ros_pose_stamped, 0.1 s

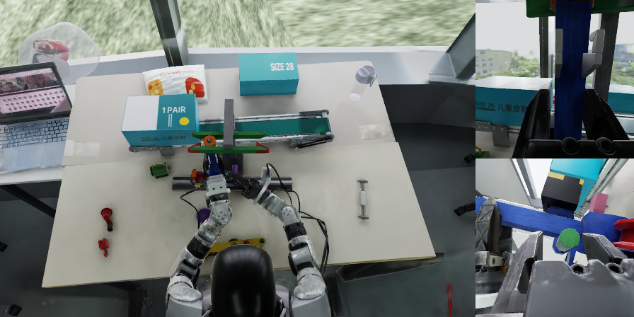R 382 38 112, 54 82 18, 26 4 -97, 38. L 408 83 212, 95 17 27, 17 -99 0, 24. Camera -30 8 1063, 45 0 -90, -3 -100 -2
right_pose: {position: {x: 0.3824, y: 0.0379, z: 0.1121}, orientation: {x: -0.628, y: 0.124, z: -0.290, w: 0.711}}
right_gripper: {position: 0.0383}
left_pose: {position: {x: 0.4076, y: 0.0829, z: 0.2117}, orientation: {x: -0.600, y: -0.052, z: -0.795, w: 0.069}}
left_gripper: {position: 0.0239}

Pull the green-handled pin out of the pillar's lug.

right_pose: {position: {x: 0.3843, y: 0.0419, z: 0.1119}, orientation: {x: -0.629, y: 0.124, z: -0.290, w: 0.711}}
right_gripper: {position: 0.0336}
left_pose: {position: {x: 0.4075, y: 0.0826, z: 0.2117}, orientation: {x: -0.600, y: -0.051, z: -0.795, w: 0.069}}
left_gripper: {position: 0.0000}
